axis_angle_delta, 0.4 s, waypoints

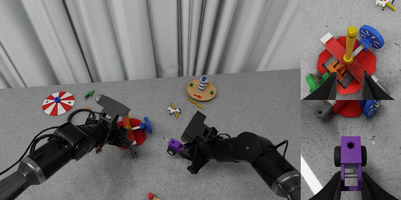R 293 -163 88, 39 49 -78, 79 -62 1, 21. L 374 24 107, 58 -36 -73, -59 -81 -7, 27. Camera 2 -30 654, 66 -7 -75, -10 -99 0

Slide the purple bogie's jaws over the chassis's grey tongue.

right position: 0.0 -0.3 -0.2; rotation: -0.89 0.15 -0.42 0.4; gripper: 0.0
left position: 1.9 -1.1 -2.1; rotation: -0.33 -0.54 0.78 4.0; gripper: 2.6
